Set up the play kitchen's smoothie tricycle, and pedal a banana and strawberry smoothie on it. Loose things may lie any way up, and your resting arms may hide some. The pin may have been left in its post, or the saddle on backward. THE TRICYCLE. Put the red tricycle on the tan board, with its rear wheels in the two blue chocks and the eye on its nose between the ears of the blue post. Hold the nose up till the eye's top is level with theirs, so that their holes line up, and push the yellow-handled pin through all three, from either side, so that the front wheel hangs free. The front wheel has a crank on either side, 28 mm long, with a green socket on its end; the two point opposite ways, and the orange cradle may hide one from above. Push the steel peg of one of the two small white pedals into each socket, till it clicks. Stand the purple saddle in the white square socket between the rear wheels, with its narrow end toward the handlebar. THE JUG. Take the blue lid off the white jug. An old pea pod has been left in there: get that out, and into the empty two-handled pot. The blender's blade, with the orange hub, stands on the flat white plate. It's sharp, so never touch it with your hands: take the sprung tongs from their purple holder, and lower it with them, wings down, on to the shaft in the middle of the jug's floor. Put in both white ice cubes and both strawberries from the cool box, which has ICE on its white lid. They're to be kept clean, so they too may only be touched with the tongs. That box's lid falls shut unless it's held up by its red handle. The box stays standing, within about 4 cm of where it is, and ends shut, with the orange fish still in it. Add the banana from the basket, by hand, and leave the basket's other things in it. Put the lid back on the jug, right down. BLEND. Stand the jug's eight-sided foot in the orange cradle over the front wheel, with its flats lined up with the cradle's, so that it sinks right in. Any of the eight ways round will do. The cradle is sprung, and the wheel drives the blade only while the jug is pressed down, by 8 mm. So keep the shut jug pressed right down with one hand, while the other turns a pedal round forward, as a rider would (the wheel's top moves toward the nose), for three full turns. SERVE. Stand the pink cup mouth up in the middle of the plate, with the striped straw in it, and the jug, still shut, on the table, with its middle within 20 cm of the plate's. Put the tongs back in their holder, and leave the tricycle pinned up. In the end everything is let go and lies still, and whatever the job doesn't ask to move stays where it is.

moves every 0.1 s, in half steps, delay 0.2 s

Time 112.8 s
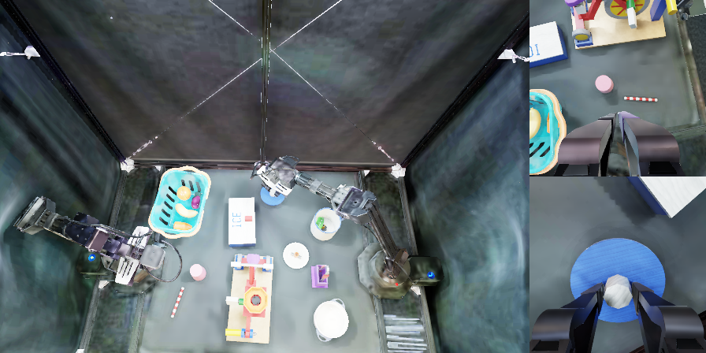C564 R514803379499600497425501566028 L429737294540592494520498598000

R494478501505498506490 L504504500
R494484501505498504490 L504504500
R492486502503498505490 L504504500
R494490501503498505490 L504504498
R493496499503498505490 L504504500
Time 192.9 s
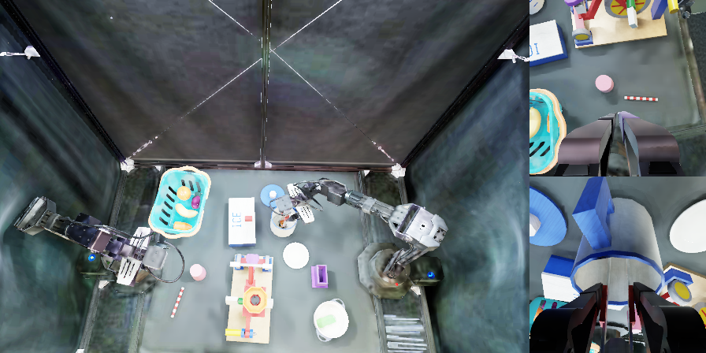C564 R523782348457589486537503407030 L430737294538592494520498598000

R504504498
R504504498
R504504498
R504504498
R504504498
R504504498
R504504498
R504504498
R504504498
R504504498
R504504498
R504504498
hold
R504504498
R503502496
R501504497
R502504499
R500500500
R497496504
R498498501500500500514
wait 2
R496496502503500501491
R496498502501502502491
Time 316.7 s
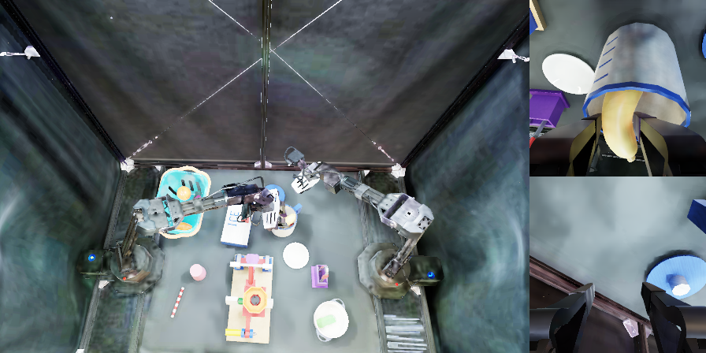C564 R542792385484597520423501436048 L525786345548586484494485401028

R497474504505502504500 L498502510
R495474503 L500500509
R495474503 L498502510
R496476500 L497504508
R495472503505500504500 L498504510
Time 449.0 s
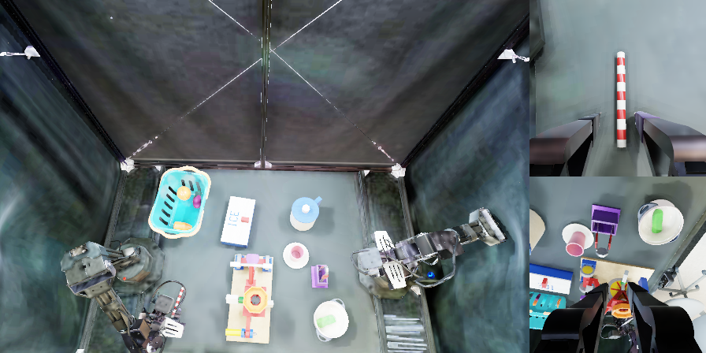C564 R575737293461592493517500401018 L426809272512583555403497526033

R490508498502502495500
R489508497503500494500
R489508497501502493500
R491508496501502493500 L499500498500500500466
R490506498502502495500 L500500500498500501466
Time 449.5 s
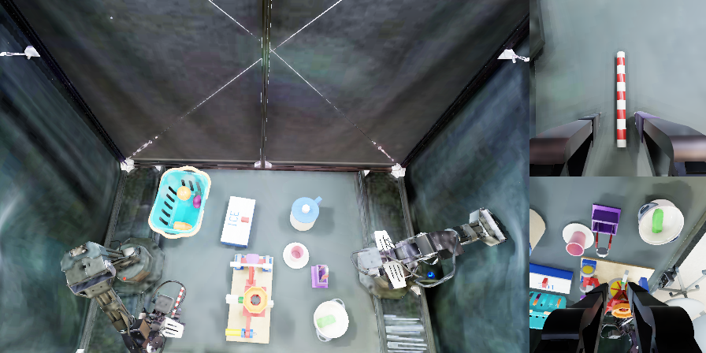C564 R575737293461592493517500401018 L426809272512583555403497526033

R490508498503502494500 L498500501498500501480
R489508497503502492500 L499500498500500500495
R491508496501500493500 L498500501500500500495
R491508496501500493500 L498500501500500500495
R490508498503502492500
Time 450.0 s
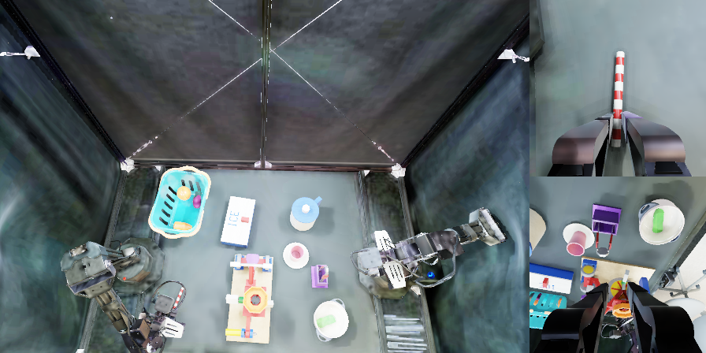C564 R575737293461592494517500401018 L426809272512583555403497526005

R490508498503502494500
R491508496503500492500
R491508496501500493500
R491508496501500493500
R490508498503500494500
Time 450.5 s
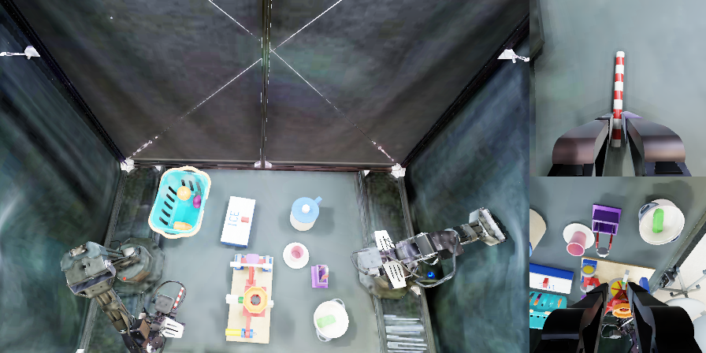C564 R575737293461592494517500401018 L426809272512583555403497526005

R490508498503502494500
R490508498503502494500
R491508496501500493500
R489508497501500493500
R489508497501502493500
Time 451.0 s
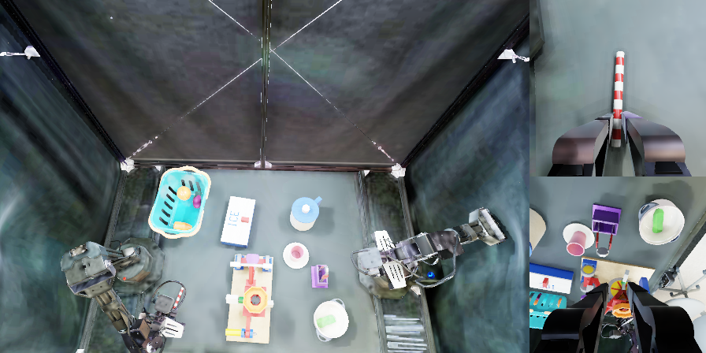C564 R575737293461592494517500401018 L426809272512583555403497526005

R490508498503502494500
R489508497503500494500
R491508496501500493500
R491508496501500493500
R489508497503502492500
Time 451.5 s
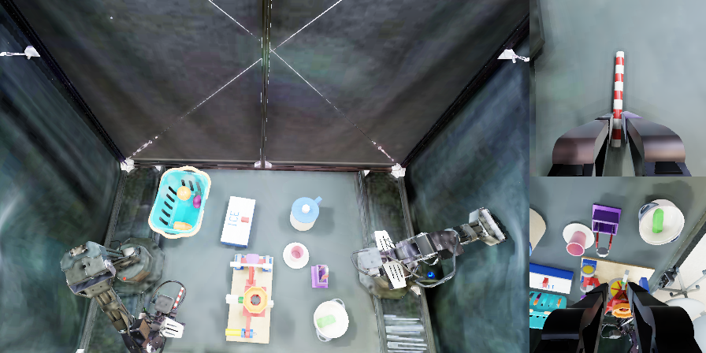C564 R575737293461592494517500401018 L426809272512583555403497526005

R489508497503502494500
R489508497503500494500
R491508496501500493500
R489508497501500493500
R489508497501502493500
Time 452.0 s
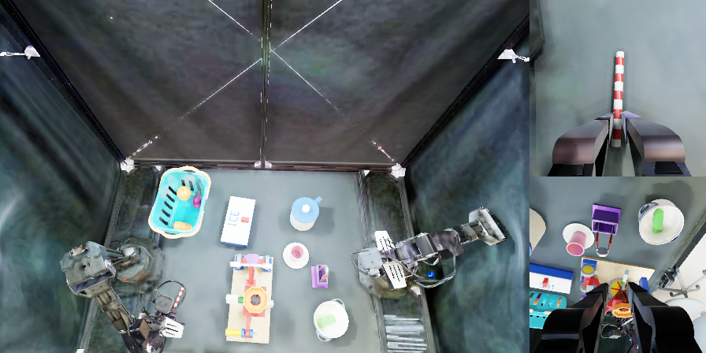C564 R575737293461592494517500401018 L426809272512583555403497526005

R490508498502502495500
R489510497503502494500
R490508498503502494500
R491508496501500493500
R491508496501500493500
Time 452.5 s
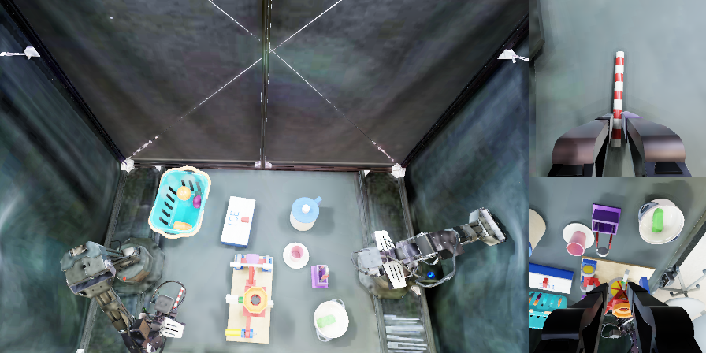C564 R575737293461592494517500401018 L426809272512583555403497526005

R490508498501502493500
R490510498503500492500
R490508498503500494500
R491508496503500492500
R490508498503502492500
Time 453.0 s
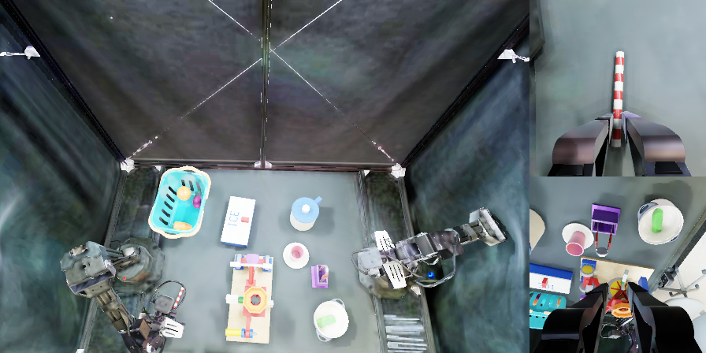C564 R575737293461592493517500401018 L426809272512583555403497526005

R491510496503500492500 L501480497
R489508497501500493500 L503460496
R489508497501502493500 L502450495
R489508497502502495500 L503448492
R489508497503502494500 L503466492
R489510497503500492500 L504482491
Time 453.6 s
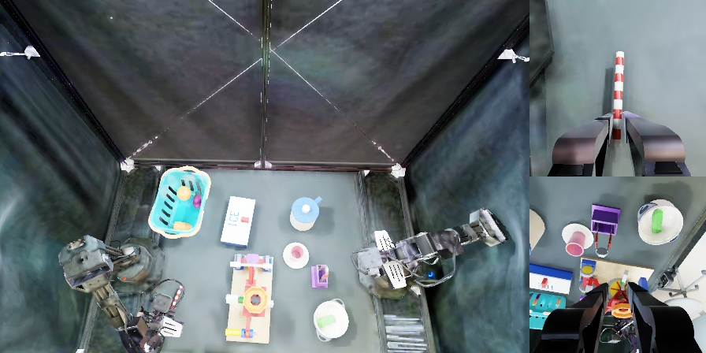C564 R575737293461592493517500401018 L426803273512582556403497525005

R491510496503500492500 L503492492
R490508498501502493500 L505496493
R490508498503502492500 L504496491
R490510498503502492500 L504496491
R489510497503500492500 L504496491
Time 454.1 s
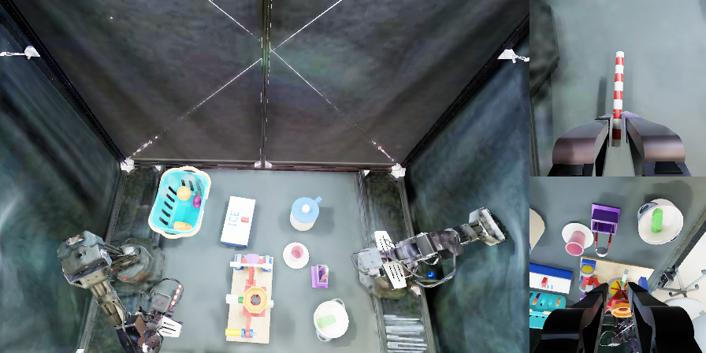C564 R575737292461592493517500401018 L426801273512582556403497525005

R490510498503500492500 L504496491
R489510497503502492500 L505496493
R490508498503502494500 L505496493
R489508497502502495500 L504496491
R491510496501500493500 L504496491
R489508497501500493500 L504498491
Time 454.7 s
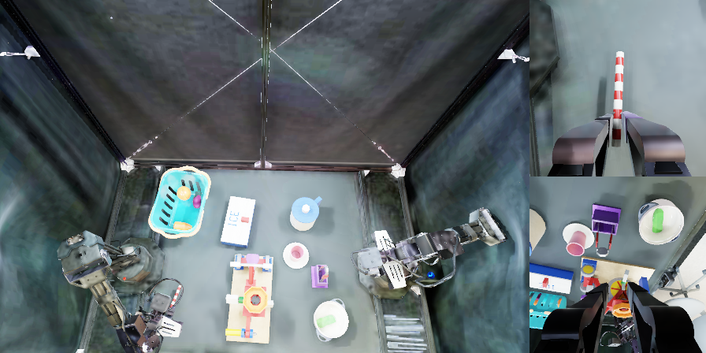C564 R575737293461592494517500401018 L426800273512582556403497525005

R490510498503502492500 L504498491
R490508498503502494500 L504496491
R489508497503502492500 L504496491
R491510496503500492500 L504498491
R491510496503500492500 L503496494
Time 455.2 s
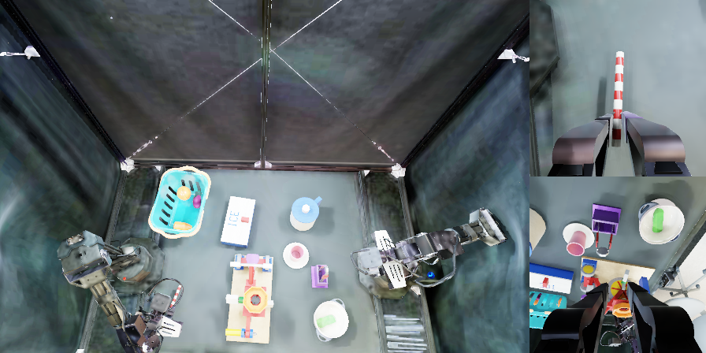C564 R575737293461592494517500401018 L426800273512582556403497525005

R491508496501500493500 L504498491
R489508497502500495500 L514452497493498499495
R490508498503502492500 L527408500487496498495
R490508498503502492500 L540378508483490493495
R490508498503500492500 L548374514482486491495
R490508498502502495500 L553374515479484490495
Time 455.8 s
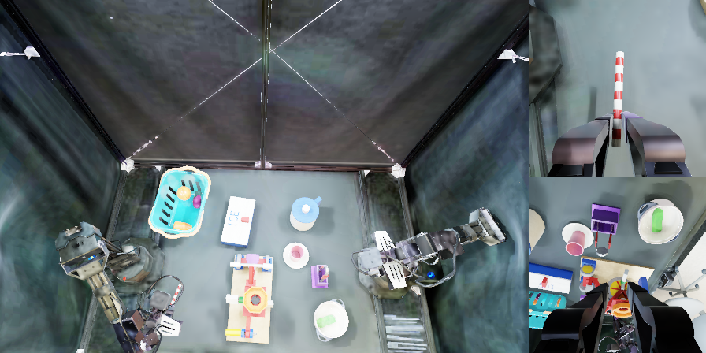C564 R575737292461592493517500401018 L428791273512584552403498525005

R489510497503502492500 L559376519477484490495
R490510498503502492500 L567380521474482489495
R490508498503502492500 L572382526471480488495
R491508496501500493500 L580390528468478487495
R489508497501500493500 L586394532467476484495
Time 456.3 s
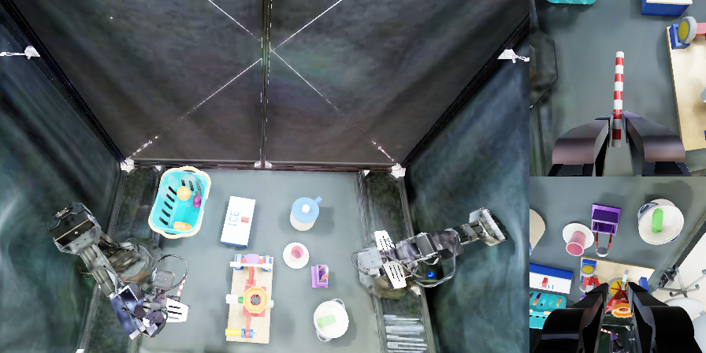C564 R575737293461592493517500401018 L439765278513591539401508514005

R489508497503502494500 L592406533464476483495
R490510498503502494500 L594416533464476483495
R491508496503500494500 L591432532467478484495
R489508497501500493500 L586446527469480484495
R489510497501500493500 L569462520476484488495
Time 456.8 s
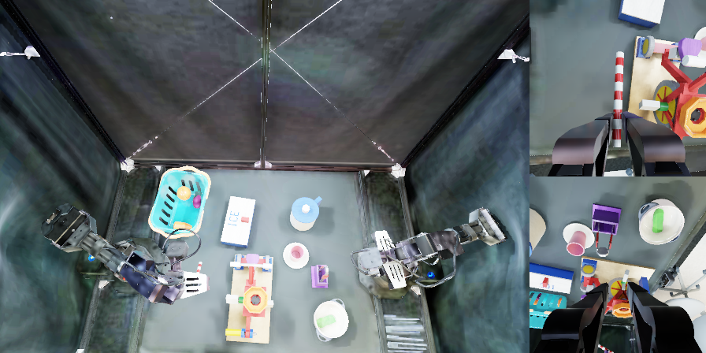C564 R575737293461592494517500401018 L456746285517597519402518494005

R490510498501502493500 L571466524475484486495
R489508497501502493500 L576466526472484485495
R489510497503502492500 L567468524476486488495
R491510496503502492500 L568472528476484488495
R492510497503500492500 L576470524472484485495
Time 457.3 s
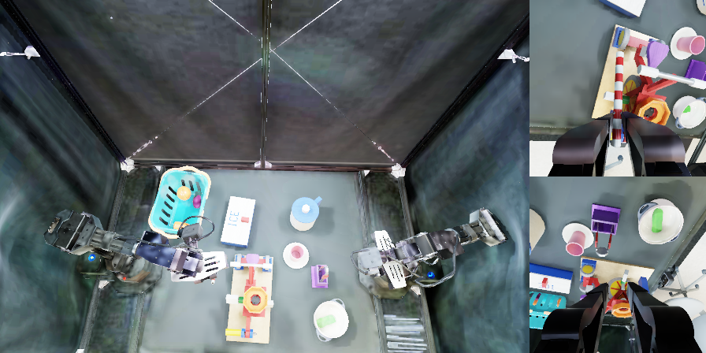C564 R575737293461592493517500401018 L470739291523597502405523477005

R491510496503500492500 L567474524477486487495
R489510497503500492500 L569472529477484485495
R489510497503500492500 L576470528474482484495
R489510497503502492500 L565474525477486487495
R490508498503500494500 L568476530477484485495
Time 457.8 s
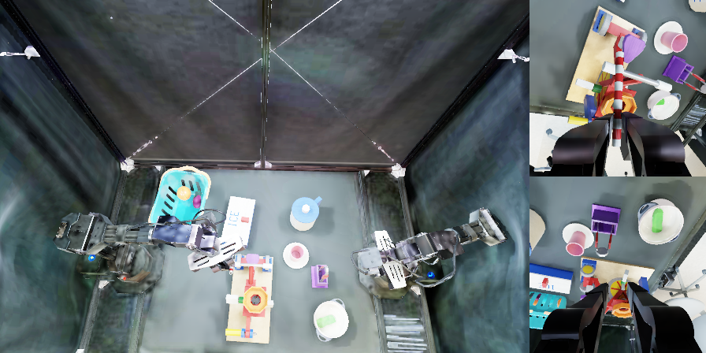C564 R575737293461592493517500401018 L482735296530595488410523462005

R489510497503500492500 L576474530473482483495
R491510496501500493500 L567476529478484484495
R491510496503500492500 L568480530477482485495
R489508497503502494500 L575482531472480485495
R490510498503502492500 L564486528477484487495
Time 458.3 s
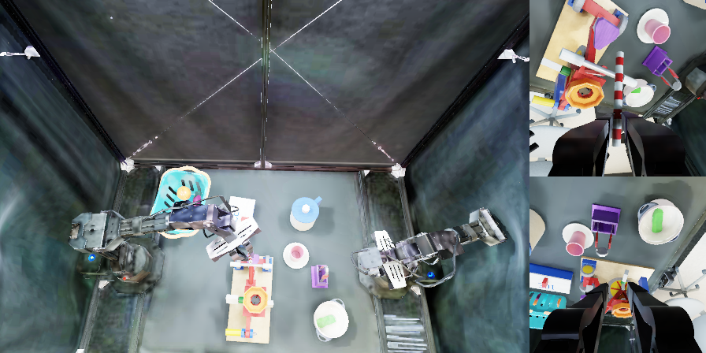C564 R575737293461592493517500401018 L495733301538589476417522448005

R489510497501500493500 L567488533476482483495
R489510497501500493500 L573496532473482483495
R490510498503502492500 L563496530478482484495
R491510496503500492500 L561504531478482484495
R491508496503500494500 L566514531476482483495
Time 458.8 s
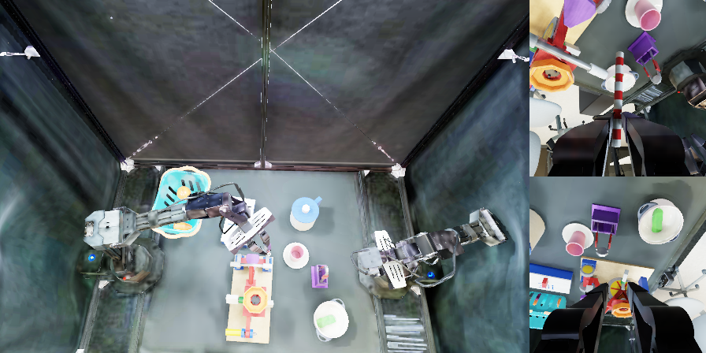C564 R575737293461592493517500401018 L508735306548581466425516435005

R491510496503500492500 L563522530477484485495
R491508496501500493500 L560534532477484487495
R489510497503502492500 L557542531478484489495
R490510498503502492500 L557550531478482489495
R489508497503500494500 L540530524484486490495
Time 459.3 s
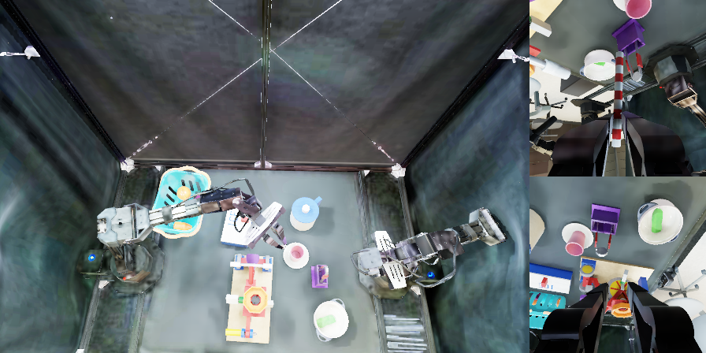C564 R575737292461592493517500401018 L521742311558571459434511425005

R490508498503500492500 L535534525486488489495
R492510497503500492500 L538542525486488489496
R489510497501502493500 L541554526484488490495
R489508497501502493500 L532536522489488492496
R490510498503502492500 L525528518492490493496
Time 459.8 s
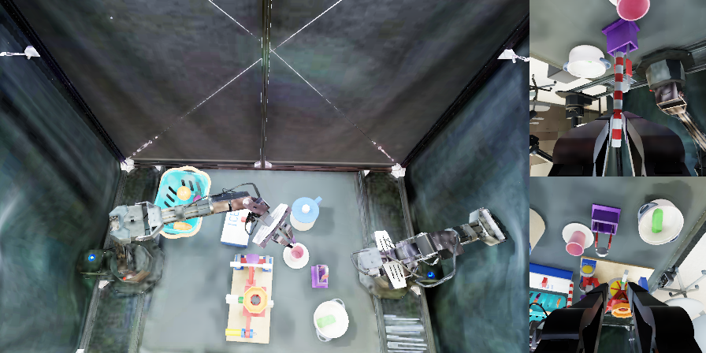C564 R575737293461592493517500402018 L529754314564563456440504420005

R490510498503502492500 L520524517492492493496
R490510498503502494500 L518522518492492493496
R490510498503502492500 L515518517495492494496
R491508496501500493500 L514514518495494494495
R491510496503500492500 L513508516495494496496
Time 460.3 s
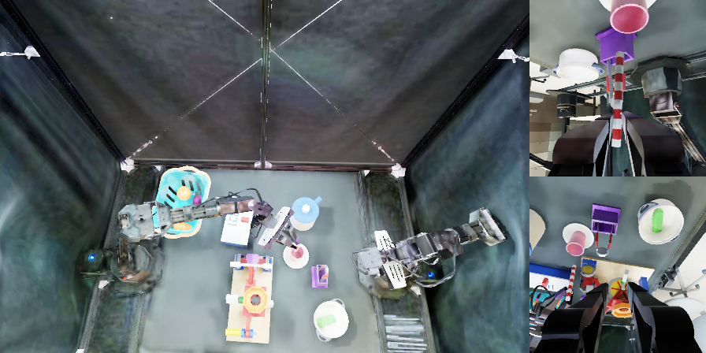C564 R575737293461592493517500401018 L533764316567559455444501417005

R489508497503500494500 L513504516497494495496
R490510498503500492500 L512500519499494494496
R489510497501502493500 L510502515497494495496
R489508497501502493500 L510500515495494496496
R490508498503502492500 L508498516497496495496
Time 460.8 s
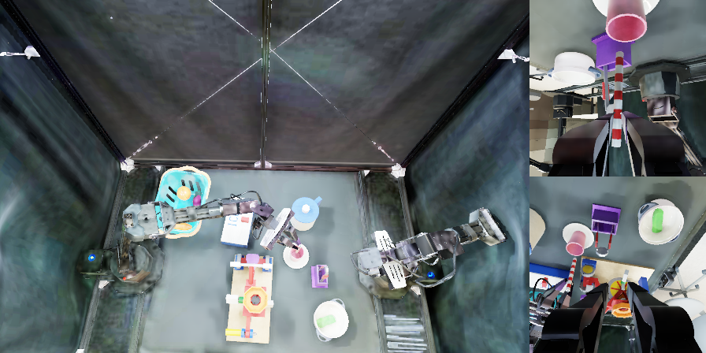C564 R575737293461592493517500401018 L534768316568558455445500417005

R490508498503502492500 L508490516498496496496
R490510498503502492500 L506486515498496496496
R490510498503502492500 L506488511
R489510497502502495500 L507484514500496496496
R490510498503502492500 L507484514500494496495
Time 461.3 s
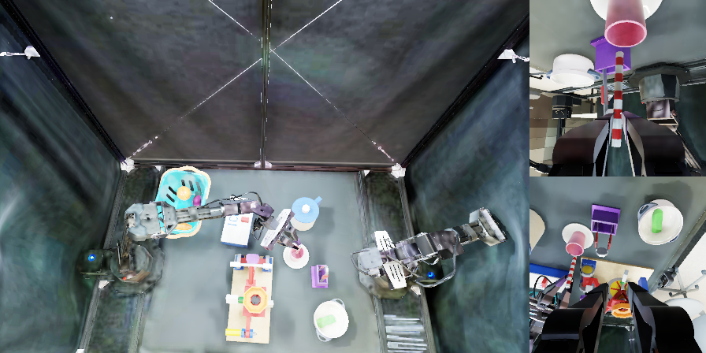C564 R575737293461592493517500401018 L535770317568558455445499417005

R490508498503502492500 L506482512500496496496
R491508496501500493500 L506484512500496496496
R489510497501500493500 L506484511498496496496
R489508497503502492500 L506484511
R490508498503502494500 L506484511498496496496
R489510497503500494500 L506482512499496494496
R491510496503500492500 L506482511499496494496
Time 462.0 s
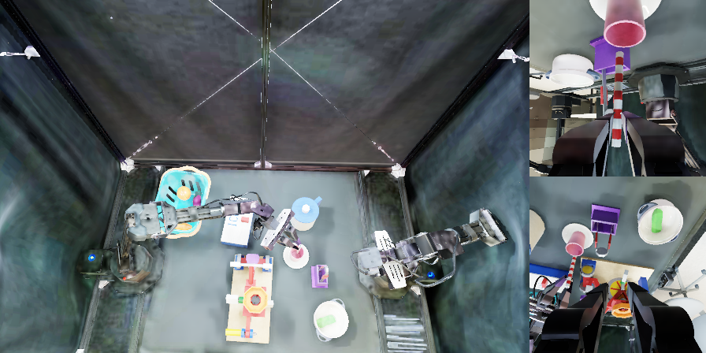C564 R575737293461592493517500401018 L535770317568558455445499416005

R491508496501500493500 L506484512
R491510496501500493500 L505482513
R490508498503502492500 L506480512
R490508498503502494500 L505482513
R489508497503500494500 L506482512
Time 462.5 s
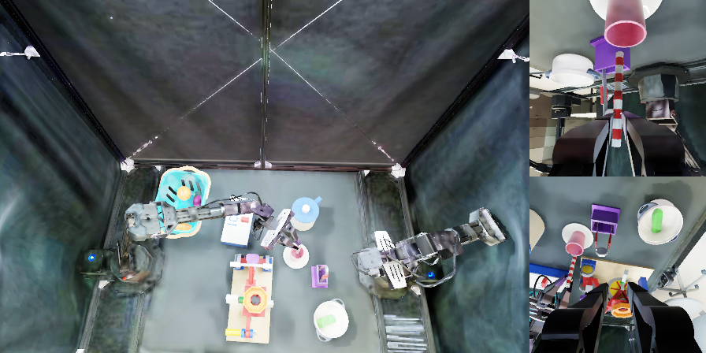C564 R575737292461592493517500401018 L535770317568557455445499416005

R491508496501500493500 L505482513
R491510496501500493500 L506482512
R489510497501502493500 L506482512
R488508499503502494500 L506482512
R490510498503500494500 L506482512
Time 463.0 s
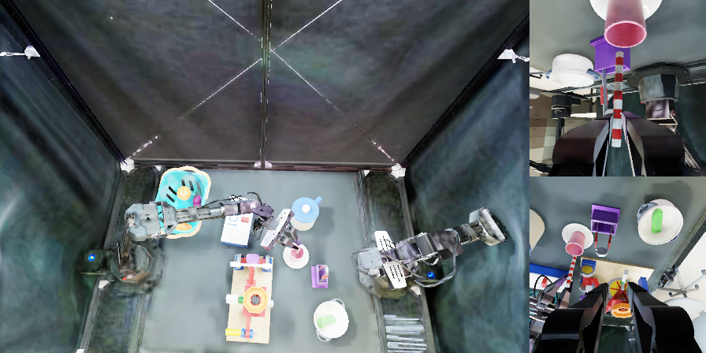C564 R575737292461592493517500401018 L535771317568557455445499416005

R490508498503500492500 L508488520500494496496
R491510496503502492500 L511496526502494495496
R489510497503502492500 L512490523501494493496
R489510497503500492500 L511482517501496493496
R492508497501500493500 L507508510500496496496
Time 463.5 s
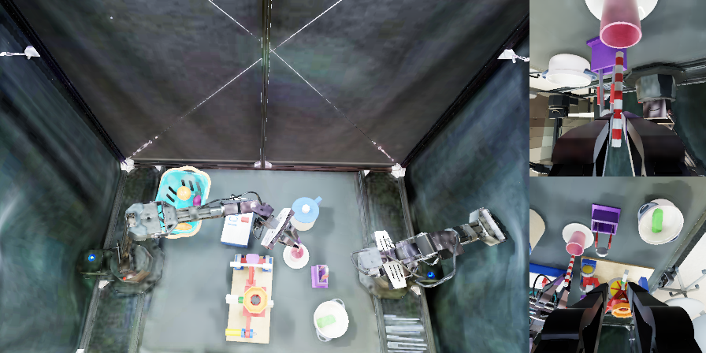C564 R575737293461592493517500401018 L535771318569557456446500416005

R490510498503502492500 L505532506
R490508498503502494500 L503536505
R489510497503500492500 L502536504
R491510496501500493500 L502534504
R491510496501502493500 L502534504
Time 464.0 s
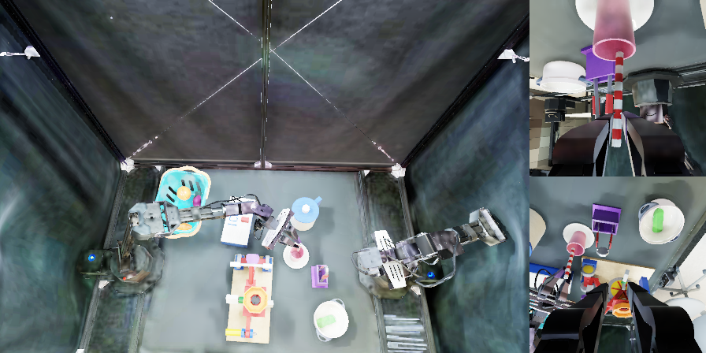C564 R575737293461592494517500401018 L536776319571556457447501415005

R489510497503502492500 L504526503
R490508498503500494500 L505520504
R489508497503500494500 L504518503
R491510496501500493500 L504516503
R491508496501500493500 L503512501
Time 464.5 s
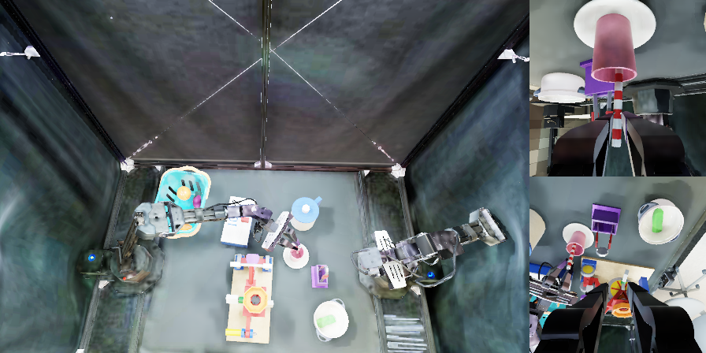C564 R575737293461592493517500401018 L536784320571556457448501415005

R491510496501502493500 L501512502
R490510498503502492500 L504508503
R489508497503502494500 L504498503
R490508498503502494500 L504494503
R490510498503500492500 L504492498499500498496
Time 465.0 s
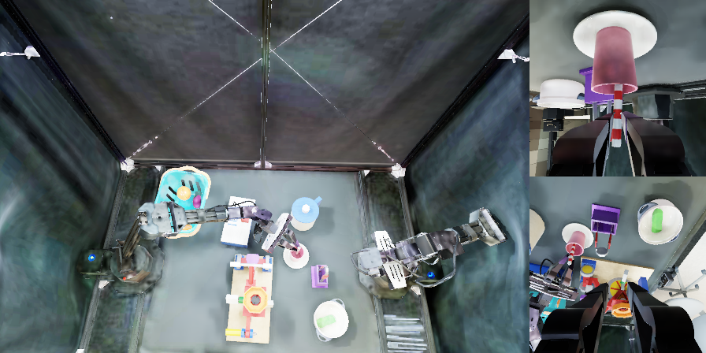C564 R575737293461592493517500401018 L536788320571556457448501415005

R491510496501500493500 L503488494499502498496
R490510498501502493500 L503488496
R492510497503500492500 L504490498
R490510498503500492500 L504490500
R490508498503502494500 L506490499
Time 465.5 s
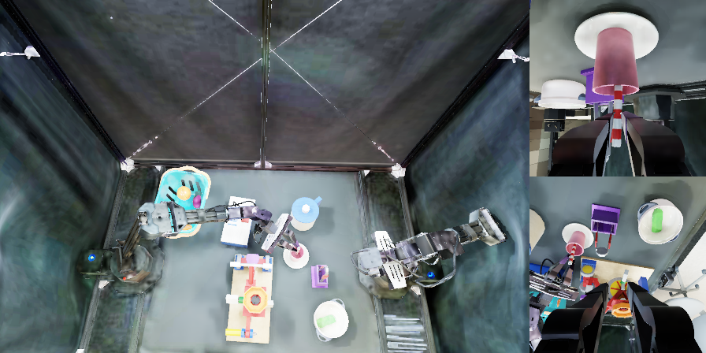C564 R575737292461592493517500401018 L536788319570556457447501415005

R490508498503502494500 L507490501
R490508498501502493500 L506488499
R491510496501500493500 L506488499
R492510497503500492500 L506488499
R489510497503500492500 L506488499
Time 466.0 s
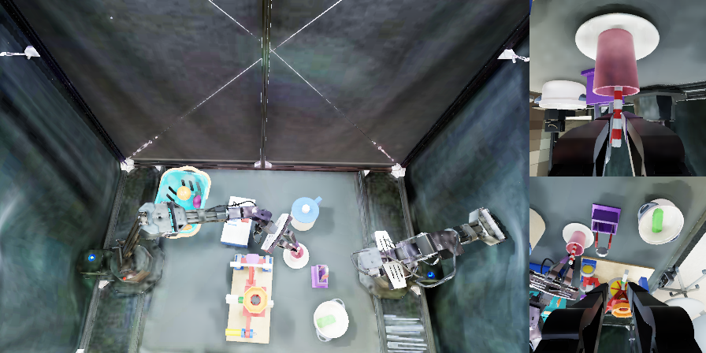C564 R575737293461592493517500401018 L536788319570556457447501415005

R489510497503500492500 L506488499
R490510498503502492500 L506488499
R489508497503502494500 L505488502
R490510498503502492500 L505488502
R491508496501500493500 L504488500
R490510498503500492500 L505488502
R489510497503500492500 L506486499
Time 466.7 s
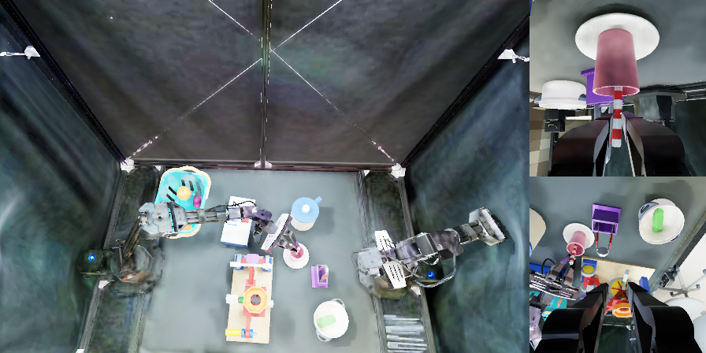C564 R575737293461592493517500401018 L536788319570556457447501415005

R490510498503502494500 L504488500
R490510498503502492500 L506488499
R491508496503500492500 L504490500501500497526
R491510496503500492500 L503490501499500498526
R489510497503500492500 L502490499499500498519
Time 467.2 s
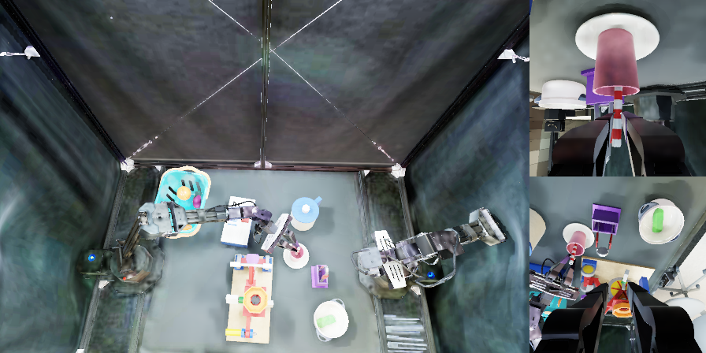C564 R575737293461592494517500401018 L536788319570556457447500415008

R489510497503500492500 L502490499
R489510497503500492500 L503490501
R489510497501502493500 L503490501
R489510497501502493500 L503490501
R490510498503500492500 L504490500
R490510498503500492500 L504490503
